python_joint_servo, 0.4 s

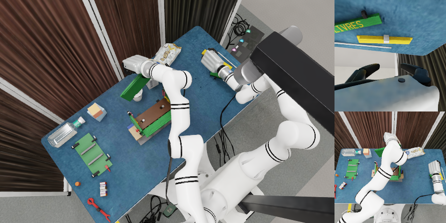R joints 53 -79 -8 -86 -30 74 -72, 502 -406 138, 26 -61 -75, 94 33 6, 40, tips -9 70 130, -9 131 136, -15 88 81, -33 87 76, -52 92 73. L joints -120 -109 -148 -26 -149 -72 -23, 573 -8 326, -9 3 -100, 99 5 -9, 13, tips -7 80 135, -5 118 142, 6 89 89, 23 90 84, 42 97 82. Camera 139 207 1201, 26 -21 -94, -64 -77 0
right.servo_j([0.926, -1.383, -0.147, -1.494, -0.518, 1.287, -1.251])
right.gripper.move(0.040)
right.move_thumb(-0.009, 0.070, 0.130)
right.move_index(-0.009, 0.131, 0.136)
right.move_middle(-0.015, 0.088, 0.081)
right.move_ring(-0.033, 0.087, 0.076)
right.move_little(-0.052, 0.092, 0.073)
left.servo_j([-2.087, -1.896, -2.580, -0.454, -2.604, -1.250, -0.396])
left.gripper.move(0.013)
left.move_thumb(-0.007, 0.080, 0.135)
left.move_index(-0.005, 0.118, 0.142)
left.move_middle(0.006, 0.089, 0.089)
left.move_ring(0.023, 0.090, 0.084)
left.move_little(0.042, 0.097, 0.082)

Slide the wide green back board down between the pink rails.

right.servo_j([0.923, -1.455, -0.121, -1.279, -0.401, 1.126, -1.230])
right.gripper.move(0.036)
left.servo_j([-2.083, -2.074, -2.485, -0.744, -2.520, -1.413, -0.279])
left.gripper.move(0.000)
left.move_thumb(-0.007, 0.079, 0.135)
left.move_index(-0.005, 0.119, 0.142)
